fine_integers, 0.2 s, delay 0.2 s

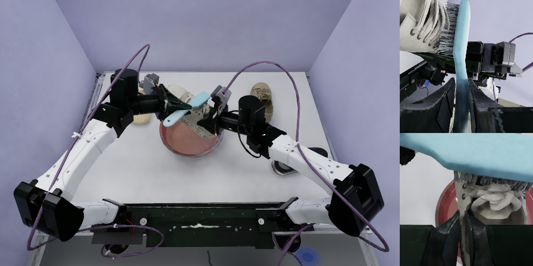R 297 7 231, 44 87 -22, 86 -48 -17, 6. L 289 50 317, 37 -87 -32, 18 -27 95, 17. Camera -111 12 849, 50 0 -86, 0 -100 0
29748,653,23136,-17890,-8893,-12889,637,28885,5026,31698,18545,4393,2358,1654

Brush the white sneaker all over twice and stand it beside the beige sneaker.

29780,680,23236,-17850,-8889,-12931,0,33296,12515,30928,18627,5110,5032,0
